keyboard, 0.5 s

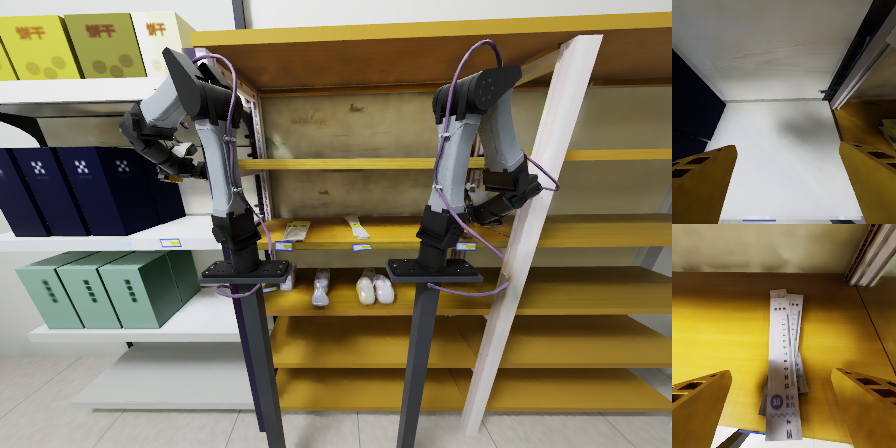R 442 214 663, -8 59 80, 100 2 9, 93. L -505 55 724, 1 56 83, 100 -1 0, 93. Camera 264, -1 31 95, 100 2 0

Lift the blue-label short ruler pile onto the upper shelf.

R> a1 f8 w13 i1 l1
